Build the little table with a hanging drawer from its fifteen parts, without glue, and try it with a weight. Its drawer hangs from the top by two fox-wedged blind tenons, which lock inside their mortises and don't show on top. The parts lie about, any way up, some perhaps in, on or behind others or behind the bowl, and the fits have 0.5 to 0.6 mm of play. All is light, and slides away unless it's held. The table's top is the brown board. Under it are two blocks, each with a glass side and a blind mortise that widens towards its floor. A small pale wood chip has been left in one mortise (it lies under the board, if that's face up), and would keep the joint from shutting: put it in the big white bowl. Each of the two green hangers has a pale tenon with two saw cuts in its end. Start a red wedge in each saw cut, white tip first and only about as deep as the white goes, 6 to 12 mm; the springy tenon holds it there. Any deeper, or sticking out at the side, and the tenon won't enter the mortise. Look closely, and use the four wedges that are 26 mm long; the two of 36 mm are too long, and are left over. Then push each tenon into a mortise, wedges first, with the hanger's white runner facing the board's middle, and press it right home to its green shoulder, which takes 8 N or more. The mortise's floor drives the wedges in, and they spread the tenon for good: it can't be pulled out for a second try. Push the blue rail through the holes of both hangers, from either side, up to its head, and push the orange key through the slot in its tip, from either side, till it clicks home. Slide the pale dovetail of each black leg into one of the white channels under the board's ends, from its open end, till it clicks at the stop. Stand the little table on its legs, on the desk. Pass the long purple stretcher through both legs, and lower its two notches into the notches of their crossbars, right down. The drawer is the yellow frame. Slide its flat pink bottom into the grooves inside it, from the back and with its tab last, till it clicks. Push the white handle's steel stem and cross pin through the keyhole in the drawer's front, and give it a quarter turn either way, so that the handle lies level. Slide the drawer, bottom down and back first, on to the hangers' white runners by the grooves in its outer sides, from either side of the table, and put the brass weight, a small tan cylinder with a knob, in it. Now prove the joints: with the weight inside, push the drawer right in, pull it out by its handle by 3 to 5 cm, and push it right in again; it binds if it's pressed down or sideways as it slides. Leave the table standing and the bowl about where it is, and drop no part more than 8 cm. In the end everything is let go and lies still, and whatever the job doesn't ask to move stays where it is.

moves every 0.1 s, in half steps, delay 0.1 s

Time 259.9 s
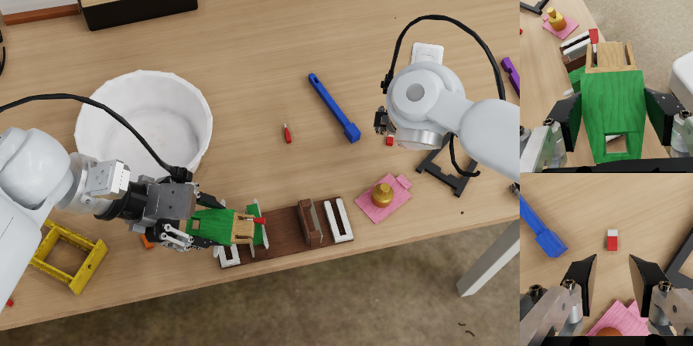C564 R556738389507592538598500481029e616647302 L487718337574567504490517402052e412640252

R499512496
R499508498
R499504498
hold
